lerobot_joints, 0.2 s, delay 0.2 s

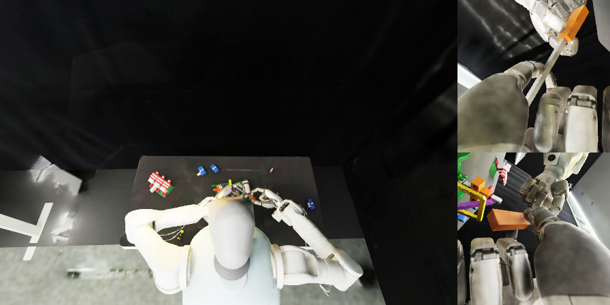R joints -1 -61 68 112 -66 5 8, 364 -128 193, -1 98 -21, -96 5 26, 20, tips -36 -81 200, -31 -105 199, -18 -76 102, 2 -77 94, 20 -85 82. L joints 65 -44 -5 114 -49 -37 -3, 376 -86 242, -3 -99 -14, 96 1 -26, 6, tips -41 92 190, -41 105 190, -20 77 100, 0 79 94, 18 86 83. Camera -91 25 1366, 54 -2 -84, -2 -100 1
{"right_j1.pos": -0.6, "right_j2.pos": -60.6, "right_j3.pos": 67.5, "right_j4.pos": 112.4, "right_j5.pos": -65.9, "right_j6.pos": 4.8, "right_j7.pos": 7.7, "right_grip.pos": 21, "right_thumb_x.pos": -35.5, "right_thumb_y.pos": -81.2, "right_thumb_z.pos": 200.4, "right_index_x.pos": -31.0, "right_index_y.pos": -105.0, "right_index_z.pos": 198.8, "right_middle_x.pos": -17.6, "right_middle_y.pos": -75.6, "right_middle_z.pos": 101.6, "right_ring_x.pos": 2.4, "right_ring_y.pos": -77.5, "right_ring_z.pos": 93.7, "right_little_x.pos": 20.0, "right_little_y.pos": -85.0, "right_little_z.pos": 82.0, "left_j1.pos": 65.1, "left_j2.pos": -43.8, "left_j3.pos": -5.4, "left_j4.pos": 113.9, "left_j5.pos": -49.2, "left_j6.pos": -36.5, "left_j7.pos": -2.8, "left_grip.pos": 7, "left_thumb_x.pos": -40.7, "left_thumb_y.pos": 91.8, "left_thumb_z.pos": 190.0, "left_index_x.pos": -40.5, "left_index_y.pos": 105.2, "left_index_z.pos": 190.4, "left_middle_x.pos": -20.5, "left_middle_y.pos": 77.3, "left_middle_z.pos": 100.1, "left_ring_x.pos": -0.4, "left_ring_y.pos": 79.2, "left_ring_z.pos": 94.0, "left_little_x.pos": 17.9, "left_little_y.pos": 85.9, "left_little_z.pos": 82.7}

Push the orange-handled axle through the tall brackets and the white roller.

{"right_j1.pos": -2.4, "right_j2.pos": -65.4, "right_j3.pos": 71.7, "right_j4.pos": 112.5, "right_j5.pos": -61.3, "right_j6.pos": 6.7, "right_j7.pos": 9.3, "right_grip.pos": 24, "right_thumb_x.pos": -35.3, "right_thumb_y.pos": -81.7, "right_thumb_z.pos": 200.2, "right_index_x.pos": -30.9, "right_index_y.pos": -104.7, "right_index_z.pos": 198.7, "right_middle_x.pos": -17.6, "right_middle_y.pos": -75.6, "right_middle_z.pos": 101.6, "right_ring_x.pos": 2.4, "right_ring_y.pos": -77.5, "right_ring_z.pos": 93.7, "right_little_x.pos": 20.0, "right_little_y.pos": -85.0, "right_little_z.pos": 82.0, "left_j1.pos": 65.1, "left_j2.pos": -43.8, "left_j3.pos": -5.4, "left_j4.pos": 113.9, "left_j5.pos": -49.2, "left_j6.pos": -36.5, "left_j7.pos": -2.8, "left_grip.pos": 0, "left_thumb_x.pos": -40.6, "left_thumb_y.pos": 91.8, "left_thumb_z.pos": 190.0, "left_index_x.pos": -40.5, "left_index_y.pos": 105.1, "left_index_z.pos": 190.4, "left_middle_x.pos": -20.5, "left_middle_y.pos": 77.4, "left_middle_z.pos": 100.0, "left_ring_x.pos": -0.5, "left_ring_y.pos": 79.2, "left_ring_z.pos": 93.9, "left_little_x.pos": 17.8, "left_little_y.pos": 86.0, "left_little_z.pos": 82.6}
